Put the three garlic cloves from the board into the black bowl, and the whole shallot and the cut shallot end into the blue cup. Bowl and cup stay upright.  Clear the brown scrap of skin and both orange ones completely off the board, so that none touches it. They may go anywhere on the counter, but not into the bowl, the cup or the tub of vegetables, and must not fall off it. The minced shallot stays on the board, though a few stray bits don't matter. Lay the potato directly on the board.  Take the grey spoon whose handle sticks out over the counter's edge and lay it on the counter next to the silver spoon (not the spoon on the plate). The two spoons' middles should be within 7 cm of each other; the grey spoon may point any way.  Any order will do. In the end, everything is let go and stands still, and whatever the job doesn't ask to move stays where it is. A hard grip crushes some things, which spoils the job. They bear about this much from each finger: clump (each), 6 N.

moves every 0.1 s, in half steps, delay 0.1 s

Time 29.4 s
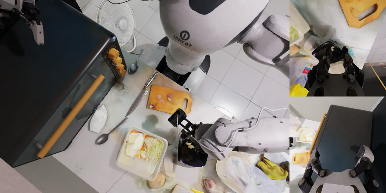C579 R416587303470555422406497534120e444588419 L549668246497600507575497567028e626584251

L444514625506532506500e446508482
L449524619505528504500e440518479
L452530612507528503500
L462532590507524503500
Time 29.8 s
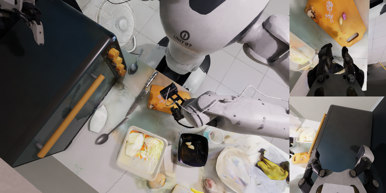C579 R416587303470555422406497534120e444588419 L537672269495599511586498550028e616585247

L470530573505518504500
L482524547504512502500
L490520530503508501500
L496512512
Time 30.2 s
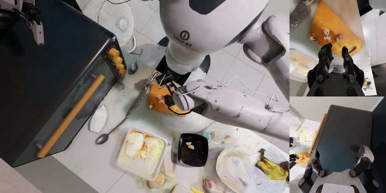C579 R416587303470555422406497534120e444588419 L533677279495599514591499542028e608587246

L498504504
hold
hold
L504520500500502500493
L508536497500502500493
